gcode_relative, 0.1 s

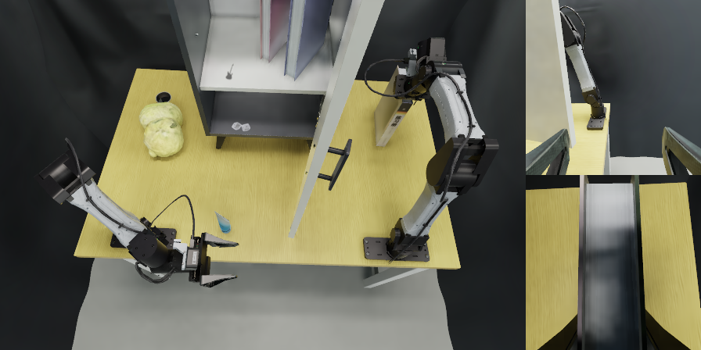R 460 -405 215, 50 -3 -87, -6 -100 0, 32. L -99 91 257, 4 -99 17, -100 -4 -1, 70. Camera -232 18 997, 43 1 -90, 4 -100 1

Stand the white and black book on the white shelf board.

T1 G91 G1 X0.0 Y0.0 Z0.0 A0.0 B0.0 C0.0 S0.0
T2 G91 G1 X0.0 Y0.0 Z0.0 A0.0 B0.0 C0.0 S70.8
